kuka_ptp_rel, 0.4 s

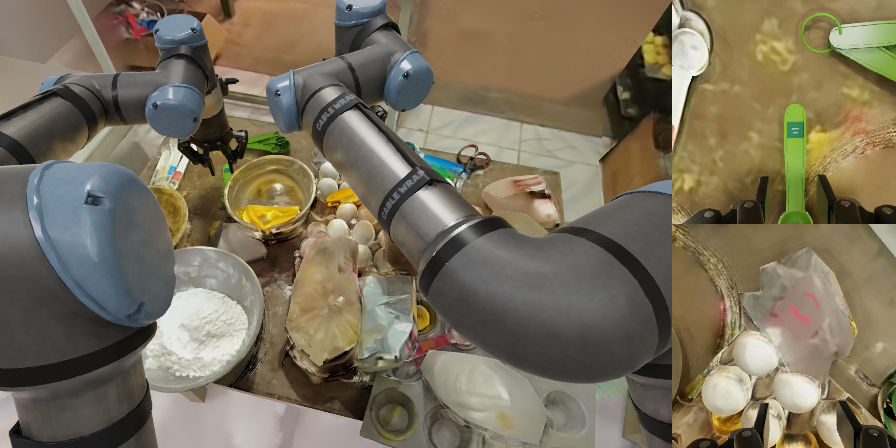R joints -58 -141 -48 -82 90 -8, 765 13 96, -1 0 -100, 64 -77 0, 49. L joints -81 -132 -72 -66 90 -6, 751 290 50, 0 0 -100, 25 -97 0, 37. Camera 158 2 741, 56 4 -83, 8 -100 0

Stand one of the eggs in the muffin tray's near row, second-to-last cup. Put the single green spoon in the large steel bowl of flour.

R: PTP_REL {A1 0.07, A2 -0.80, A3 -2.00, A4 2.82, A5 0.00, A6 0.08}
R: GRIP(49.6)
L: PTP_REL {A1 -0.16, A2 -1.40, A3 -0.76, A4 2.19, A5 -0.01, A6 -0.15}
L: GRIP(36.0)
